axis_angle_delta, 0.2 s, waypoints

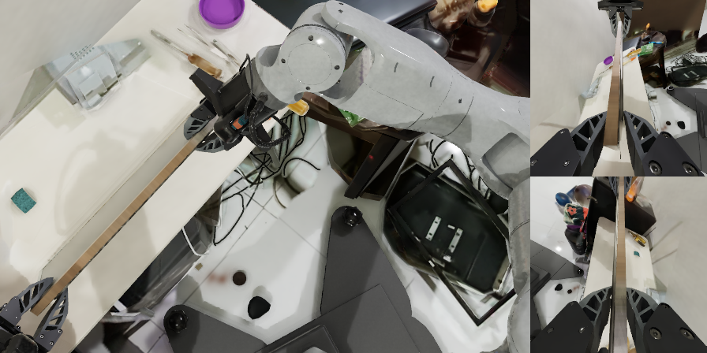R 447 16 328, 9 70 -70, 82 35 46, 18. L 330 289 326, 57 -59 -57, -82 -35 -46, 18. Camera 163 42 1068, 24 -12 -96, -44 -90 0

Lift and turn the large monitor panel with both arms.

right position: -1.0 0.2 2.2; rotation: -0.40 0.91 0.08 16.7; gripper: 0.0
left position: -1.7 -0.1 2.1; rotation: -0.40 0.91 0.08 16.7; gripper: 0.0
